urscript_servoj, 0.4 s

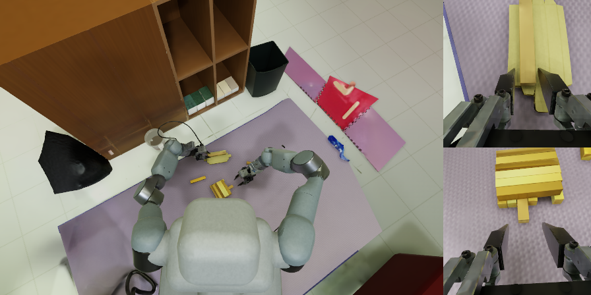R joints 4 66 -107 57 41 31 -37, 348 -84 58, -31 56 -77, 88 48 0, 40. L joints 28 -72 11 -32 7 -9 55, 528 92 30, 13 -63 -77, -98 -20 0, 26. Camera 30 -10 1505, 35 1 -94, 2 -100 -1
servoj([0.0755, 1.1464, -1.8688, 0.9931, 0.7069, 0.5404, -0.6406]) # right
rq_move(154) # right
servoj([0.4837, -1.2639, 0.1949, -0.5596, 0.1194, -0.1561, 0.9605]) # left
rq_move(189) # left

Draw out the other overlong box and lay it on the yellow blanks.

servoj([0.5431, -1.1526, 0.2151, -0.8463, 0.1506, -0.0179, 1.0149]) # left
rq_move(176) # left
